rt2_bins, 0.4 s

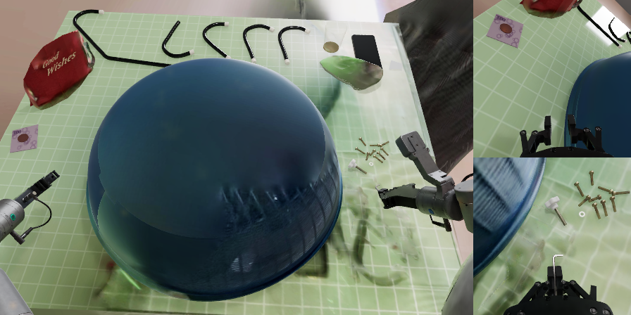R 508 -127 42, 54 32 -78, 50 -86 -1, 2. L 461 645 92, 84 0 -55, 34 -79 51, 23. Camera 17 187 858, 57 4 -82, 6 -100 0

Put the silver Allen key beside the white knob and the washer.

0 149 120 123 127 126 119 255 128 128 128 128 128 128 177
